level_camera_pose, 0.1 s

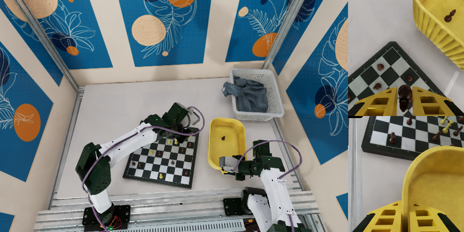R 197 850 292, -71 67 23, 10 -23 97, 5. L 44 786 440, 47 81 35, 61 -1 -79, 11. Camera 954, -2 83 55, 100 2 0
R549712323429567523510477597005 L511697360547581535561499421011

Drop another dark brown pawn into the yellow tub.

R549712323429567523510477597000 L524692362559572535547504412000
